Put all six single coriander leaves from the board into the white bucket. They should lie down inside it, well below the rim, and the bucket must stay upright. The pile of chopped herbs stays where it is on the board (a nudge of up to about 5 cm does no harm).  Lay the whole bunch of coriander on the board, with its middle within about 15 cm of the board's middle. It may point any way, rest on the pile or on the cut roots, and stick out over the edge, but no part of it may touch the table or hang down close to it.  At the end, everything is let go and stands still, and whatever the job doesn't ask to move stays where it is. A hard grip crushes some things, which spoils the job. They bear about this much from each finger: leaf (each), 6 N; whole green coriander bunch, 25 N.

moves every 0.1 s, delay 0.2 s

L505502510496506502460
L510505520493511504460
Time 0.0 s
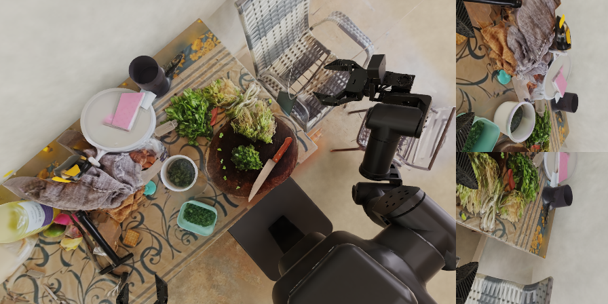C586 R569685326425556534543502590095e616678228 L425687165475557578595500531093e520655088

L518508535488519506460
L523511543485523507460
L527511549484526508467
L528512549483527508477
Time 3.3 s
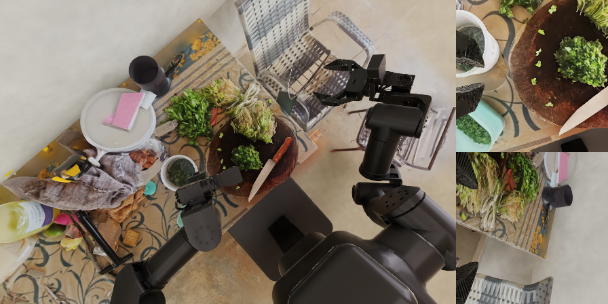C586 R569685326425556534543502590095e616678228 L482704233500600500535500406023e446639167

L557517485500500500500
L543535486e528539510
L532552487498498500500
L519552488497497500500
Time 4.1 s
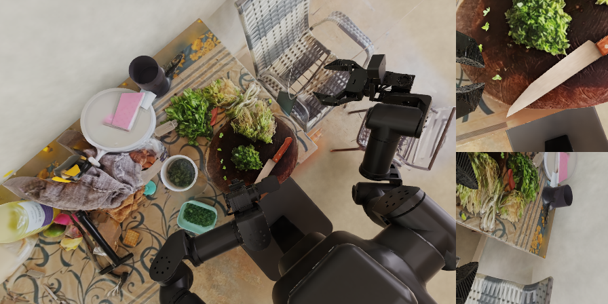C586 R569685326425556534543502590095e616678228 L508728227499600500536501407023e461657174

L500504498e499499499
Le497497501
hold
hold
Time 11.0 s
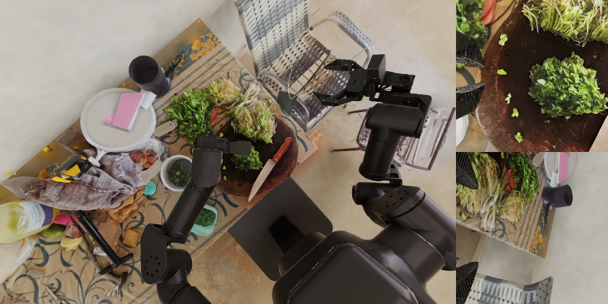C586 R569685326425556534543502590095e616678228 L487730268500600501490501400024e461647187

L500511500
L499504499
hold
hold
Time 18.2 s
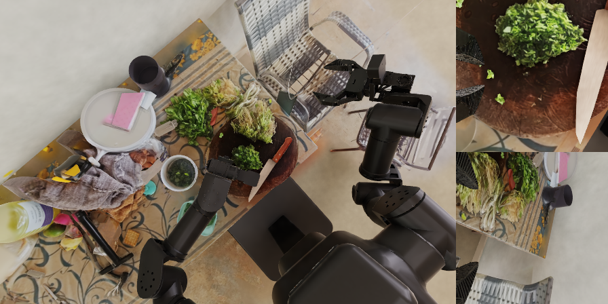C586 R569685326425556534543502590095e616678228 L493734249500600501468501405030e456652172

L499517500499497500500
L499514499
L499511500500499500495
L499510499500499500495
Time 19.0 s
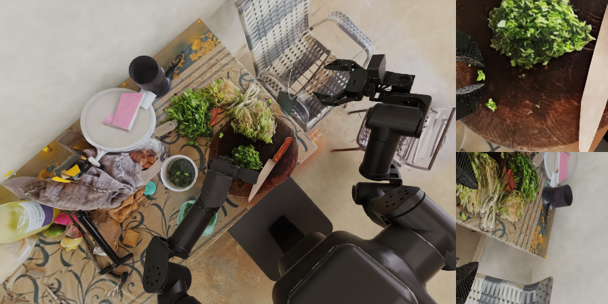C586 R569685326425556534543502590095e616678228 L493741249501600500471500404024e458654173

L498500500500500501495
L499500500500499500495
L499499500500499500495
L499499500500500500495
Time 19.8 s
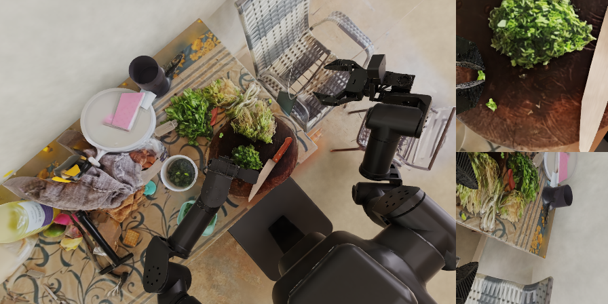C586 R569685326425556534543502590095e616678228 L493741249500600500471500404015e458654173

L493482501
L491480500
L493487501
L498495501
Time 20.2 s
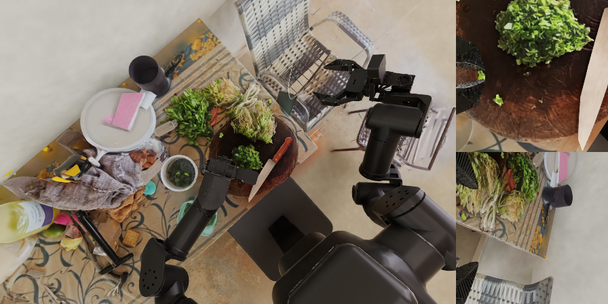C586 R569685326425556534543502590095e616678228 L490735248500600500472500404015e456652172

hold
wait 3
L496488500500504500500
L492475499500507500500
L470471501501510500500
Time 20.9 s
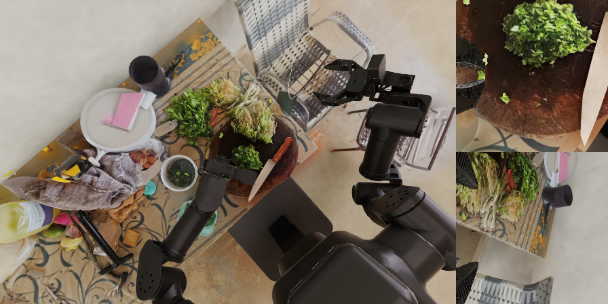C586 R569685326425556534543502590095e616678228 L490732248500600499469499405015e453649171

L452474500501512500500
L434484500501510502500
L431493499501509501500
L432505497500509501500
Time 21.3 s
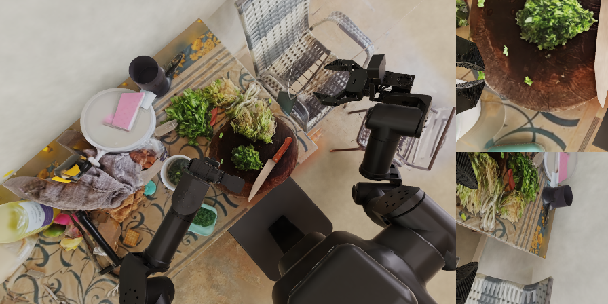C586 R569685326425556534543502590095e616678228 L474722247501600500453500412015e448642168

L433511497500510501500
L451523496500510501500
L466532498500509501500
L486530498499507500500
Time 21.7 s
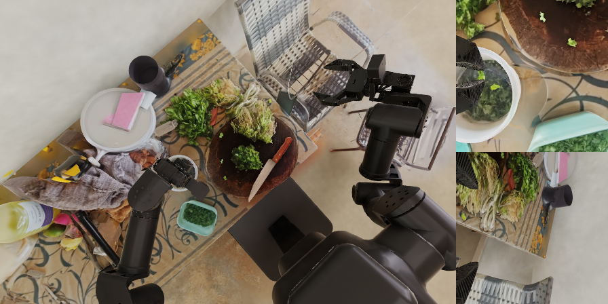C586 R569685326425556534543502590095e616678228 L450727246500600501440501420014e445636168

L493522498499504501500e508510510
L499511500500502500512e505508504
L503504500500500499512
L501500501500500500510
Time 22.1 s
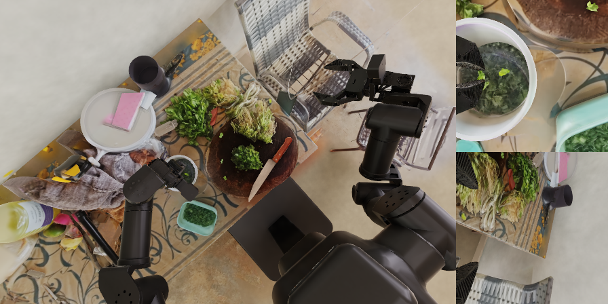C586 R569685326425556534543502590095e616678228 L446736245500600500433500425017e447637172

hold
hold
hold
hold
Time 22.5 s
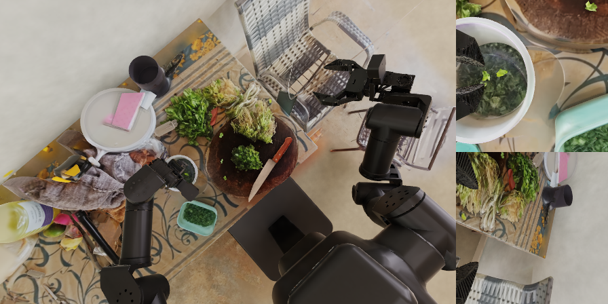C586 R569685326425556534543502590095e616678228 L446736245500600500433500425026e447638171

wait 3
L503488499500503500500
L506474498500506500500
L525467498501510500500
L542468495501513500500
L559481492501514499500
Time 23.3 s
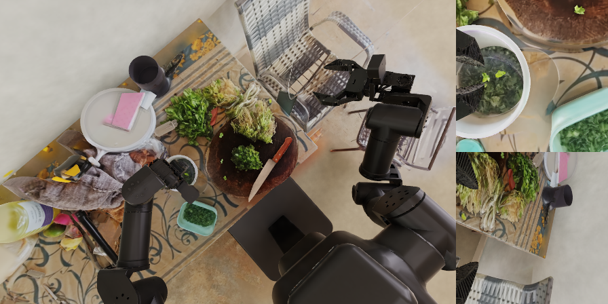C586 R569685326425556534543502590095e616678228 L453727243500600499426499433026e445636169

L563492490501512500500
L567502488500512499500e509522497
L567505487500512499500e513525502
L558513490500511498500
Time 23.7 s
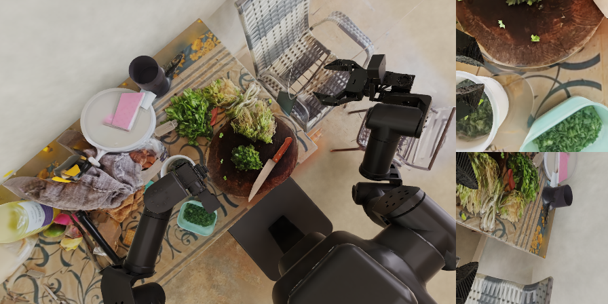C586 R569685326425556534543502590095e616678228 L474723240499600500417499445026e446639167

L546520492500512499500
L526522494499509500500
L514520496499507499500
L502512499
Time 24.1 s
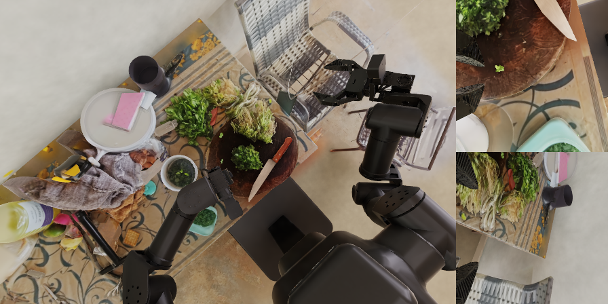C586 R569685326425556534543502590095e616678228 L493731237500600500409500459026e450646169

L500505498
hold
hold
L500508500
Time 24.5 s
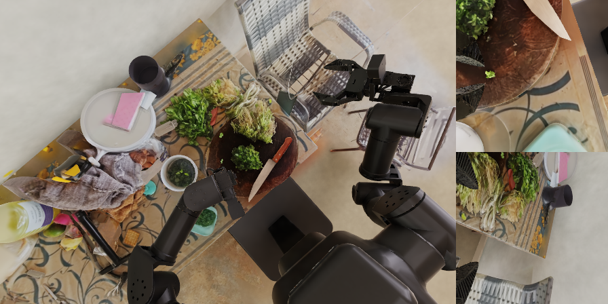C586 R569685326425556534543502590095e616678228 L494733237500600500408500460026e452647171

L501516500
L501517498
L501514498
L500511499500500500495
L500509499500500500495
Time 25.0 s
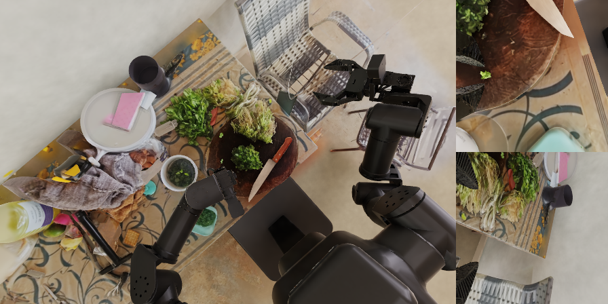C586 R569685326425556534543502590095e616678228 L494738237500600500408500460026e453648171

L500505499500500500495
L500502500500500500495
L501501500500500500495
L501501500500500500495
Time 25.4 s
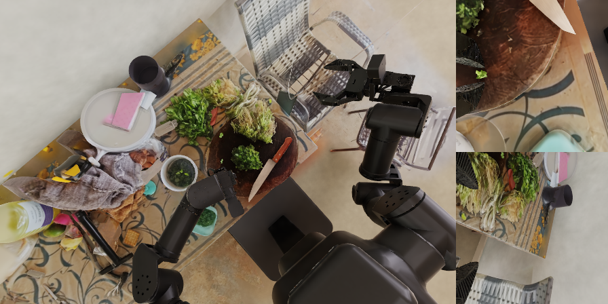C586 R569685326425556534543502590095e616678228 L494741237500600500408500460020e453649171

L500500500500500500495
L500500500500500500495
L500500500500500500495
L500500500500500500495
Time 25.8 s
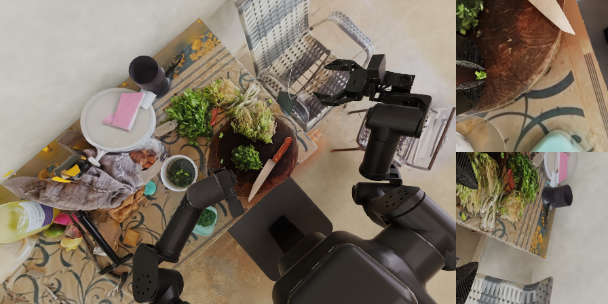C586 R569685326425556534543502590095e616678228 L494741237500600500408500460015e454649171

L500499500
L500497500
L499491500
L497485501
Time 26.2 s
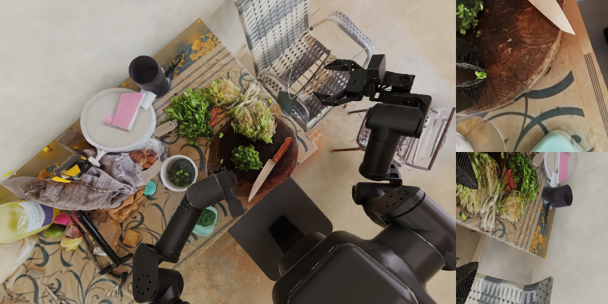C586 R569685326425556534543502590095e616678228 L494740237500600500408500460012e453649171

L495481502
L494479502
L496487502
L498495502
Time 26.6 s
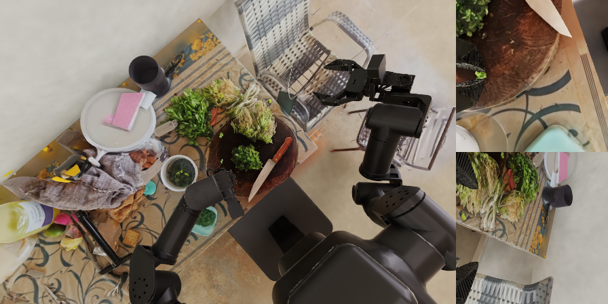C586 R569685326425556534543502590095e616678228 L493734237500600500408500460012e452647170

hold
hold
L495486500500499500500
L491473501500497500500
L469470506501495500500
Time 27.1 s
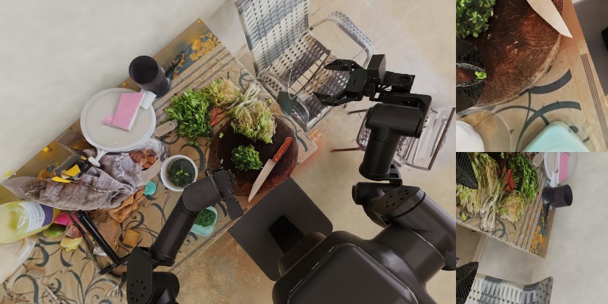C586 R569685326425556534543502590095e616678228 L492731236500600499408500460012e450645169

L450474507501494500500
L433485508501492501500
L431494508501493501500
L432505506500493501500e497494501
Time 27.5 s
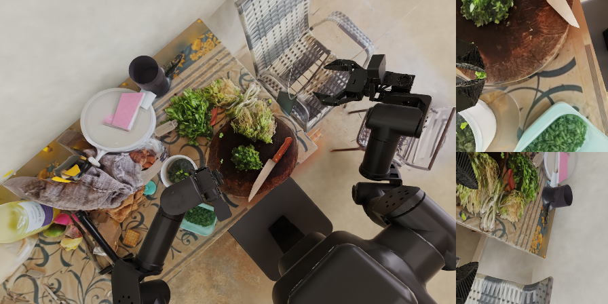C586 R569685326425556534543502590095e616678228 L476722238501600500412501453012e446640167

L433511507500493501500e501498508
L453524504499493500500
L468533502499493500500
L487530501500496499500
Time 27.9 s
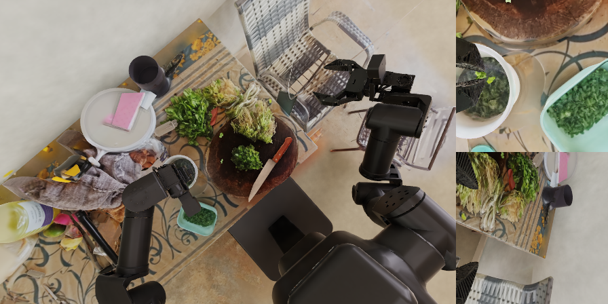C586 R569685326425556534543502590095e616678228 L450727241499600500416500446012e445637168

L495524498499497500500
L501512499499499500524
L501504499500499499524
L500501500500500499518
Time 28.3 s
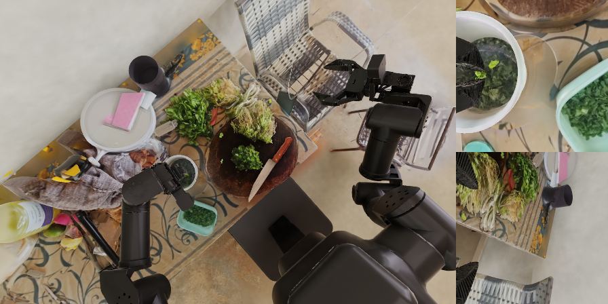C586 R569685326425556534543502590095e616678228 L447736241500600500418500442017e447639171

L500501499500500500507
hold
hold
hold
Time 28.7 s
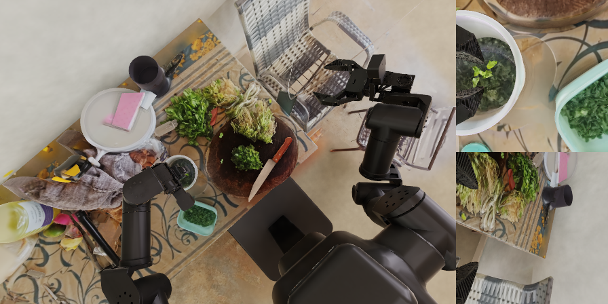C586 R569685326425556534543502590095e616678228 L447736241500600500418500442034e447639171

hold
L501487502501498501500
L503473505503497503500
L519467521506496504500
L534469534507496505500
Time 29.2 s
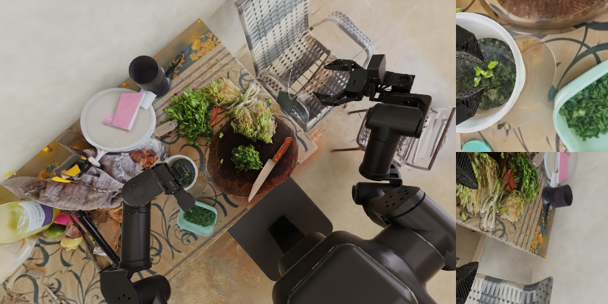C586 R569685326425556534543502590095e616678228 L447731241498600501420499440034e447639170

L548482543506497504500
L552493547506497503500
L553499548505497503500e528522533
L552500547505497503500e533521535
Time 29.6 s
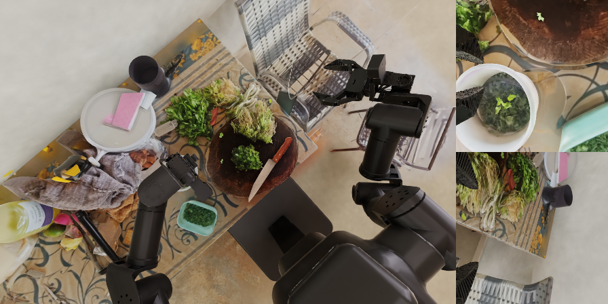C586 R569685326425556534543502590095e616678228 L462723258490599510425499434034e451642174

L553504547505496503500
L549507545505496504500
L540519535505497504500
L530529525505496503500
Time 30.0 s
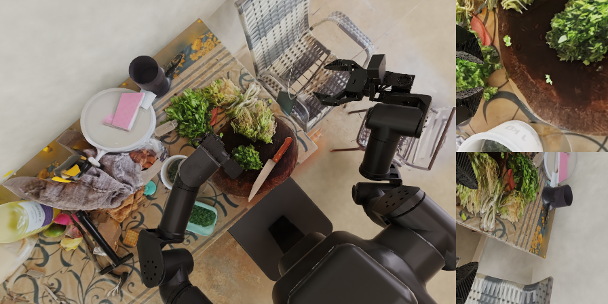C586 R569685326425556534543502590095e616678228 L483724280482597518429500429034e465649188

L516529510502497502500
L509524502501498502500
L501513500
L503505499
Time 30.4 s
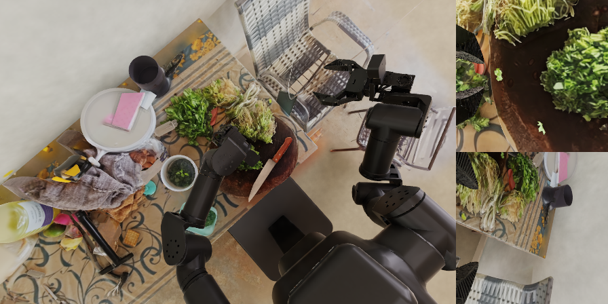C586 R569685326425556534543502590095e616678228 L488734284477595521433500426034e473652193

hold
hold
L501506501500495500500
L500512502500490500500
L502514500500491499500
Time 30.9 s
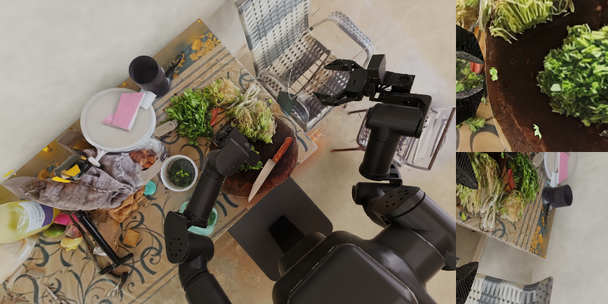C586 R569685326425556534543502590095e616678228 L488735285476595520435500424034e475653194

L501513499500493499500
L501512500500496500495
L502511500500499500495
L501507499500500500495
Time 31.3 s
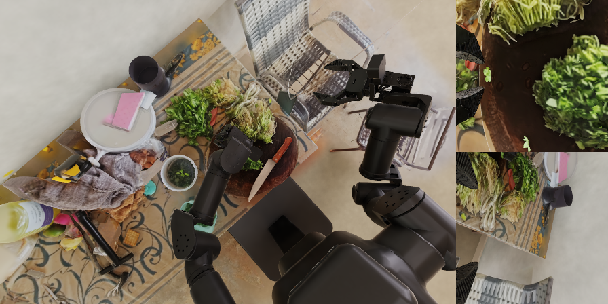C586 R569685326425556534543502590095e616678228 L489741285475595518443500418033e479655195

L500503499499500500495
L500500500500500500495e498495503
L501499501500500500495e497496502
L498498501500501501495
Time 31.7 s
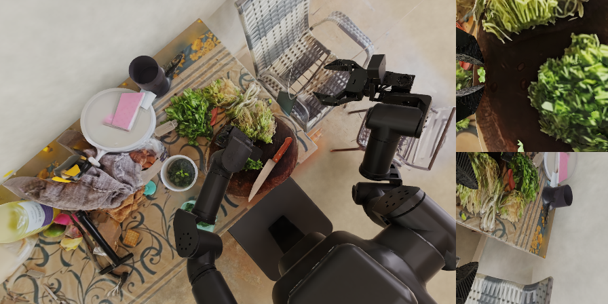C586 R569685326425556534543502590095e616678228 L489742285475595517444500417028e480655195

L500499501500500500495
L500500500500500500495
L500501499500500500495
L500499499
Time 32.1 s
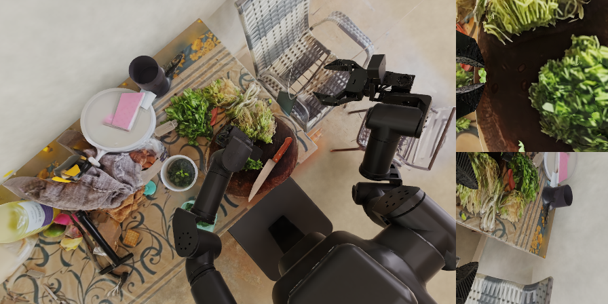C586 R569685326425556534543502590095e616678228 L489742285475595518443500418022e479655195

L500498499
L500492500
L500485500
L499480501
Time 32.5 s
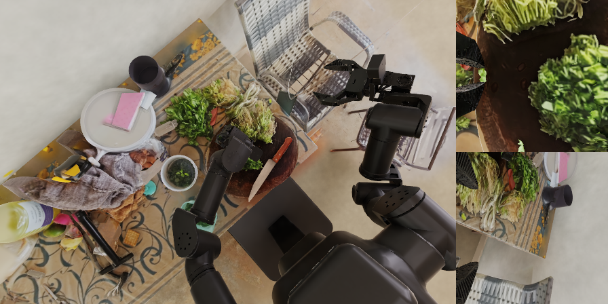C586 R569685326425556534543502590095e616678228 L489740284475595517443500418022e478654195

L498479501
L499487502
L500495502
hold
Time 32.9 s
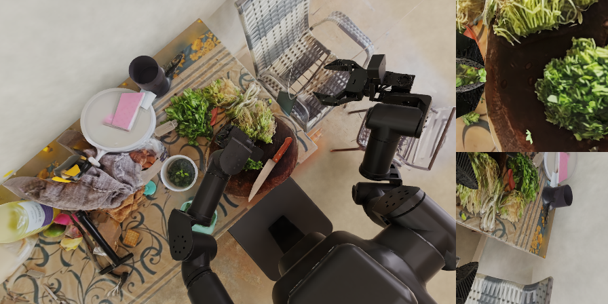C586 R569685326425556534543502590095e616678228 L489734284475595517443500418022e476653194

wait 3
L497485498498504499500
L495472495497508498500
L478466483497513497500
L466470467495516496500
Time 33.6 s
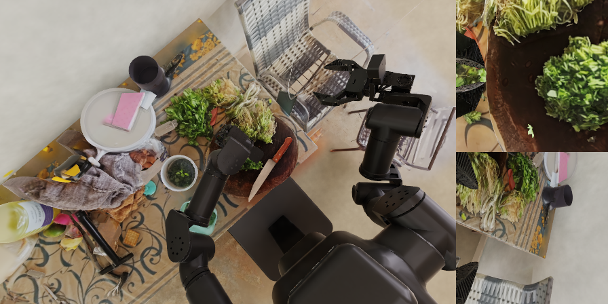C586 R569685326425556534543502590095e616678228 L488729283477596516439499421022e471651192

L452482456494514497500
L452491454495514497500
L452498451495514496500
L452498451495513496500
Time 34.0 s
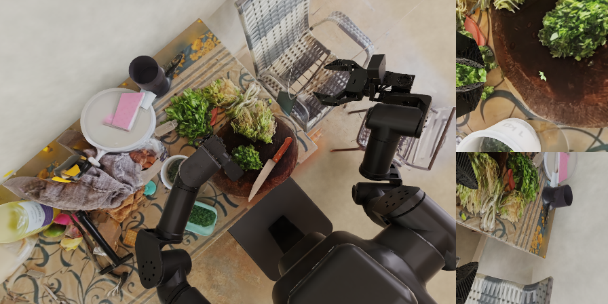C586 R569685326425556534543502590095e616678228 L473722265487598512422497438021e456644181

L452502452495513497500
L453507452495514497500
L462520462494513497500
L473531473494513497500e504502508
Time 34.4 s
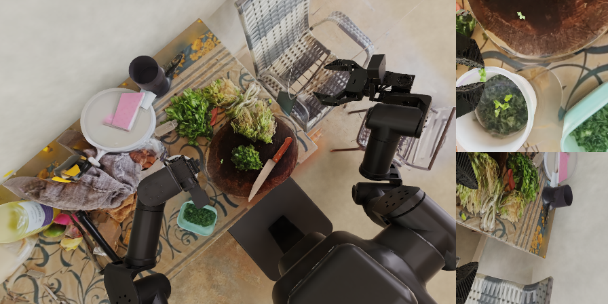C586 R569685326425556534543502590095e616678228 L455724245495600507410499456021e447639171

L488529486495510497500e508506514
L498522495496505497500
L501511500498502498509
L501502499499501500509
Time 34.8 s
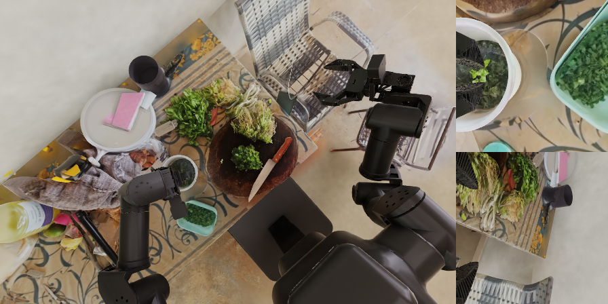C586 R569685326425556534543502590095e616678228 L448734238500600500405500469021e447638172

L499499499500500500507
hold
hold
hold
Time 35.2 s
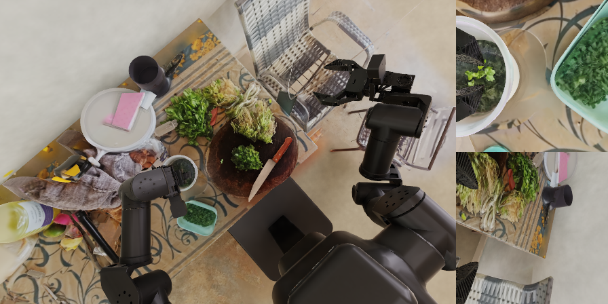C586 R569685326425556534543502590095e616678228 L448735238500600500405500470029e448638173

hold
L503487501500505500495
L505475503500510500495
L522469513501516500495
L539469519501520500500
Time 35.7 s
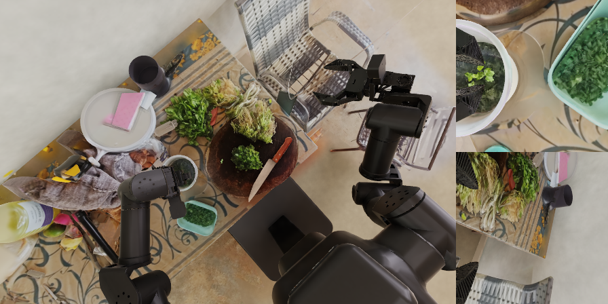C586 R569685326425556534543502590095e616678228 L449731238500600499403500477026e448636175

L554481524501520500500e509486528
L557493525501518501500e514488533
L558502523500518501500
L558505523500518500500
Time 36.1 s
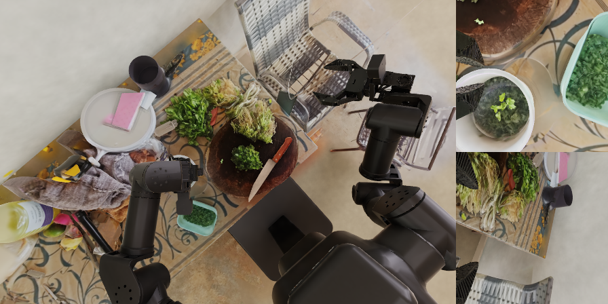C586 R569685326425556534543502590095e616678228 L468723247500600500400500503024e451632184

L546515518499517500500
L535524513499517500500e524499527
L520525504499512500500e514495516
L506519501500509501500
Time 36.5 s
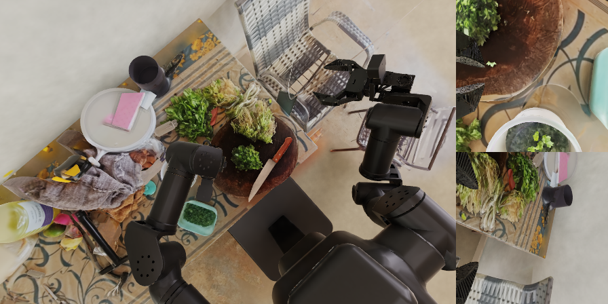C586 R569685326425556534543502590095e616678228 L488728255501600500404501528024e460632196

L499510500500505501500
L502503500
hold
hold
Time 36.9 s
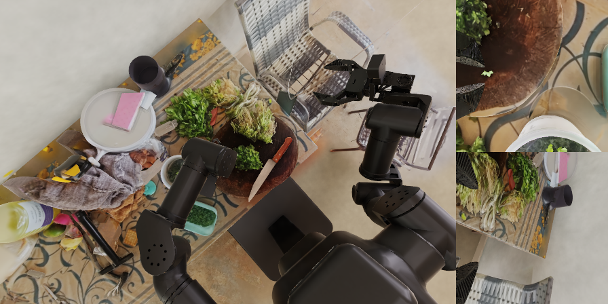C586 R569685326425556534543502590095e616678228 L489733255500600500406500535024e463632199

hold
L502508501500498500500
L503516502500497500500
L502518499
L501514498499498500500
L500511499500498500495e502499502
